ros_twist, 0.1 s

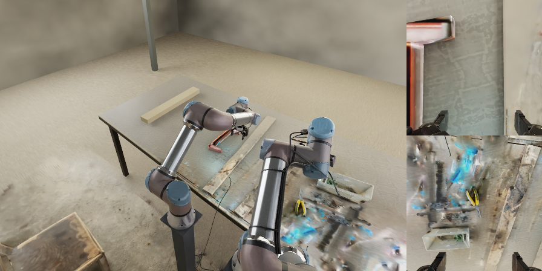R 373 -261 477, 49 0 -87, -2 100 -1, 87. L 758 321 70, -10 -2 -99, 2 -100 2, 87. Camera -516 -347 1220, 62 48 -62, 61 -79 0

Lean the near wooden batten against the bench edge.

right_twist: {linear: {x: 0.000, y: 0.000, z: 0.000}, angular: {x: 0.00, y: 0.00, z: 0.00}}
right_gripper: {position: 0.088}
left_twist: {linear: {x: -0.001, y: -0.045, z: 0.004}, angular: {x: 0.01, y: 0.05, z: 0.00}}
left_gripper: {position: 0.088}
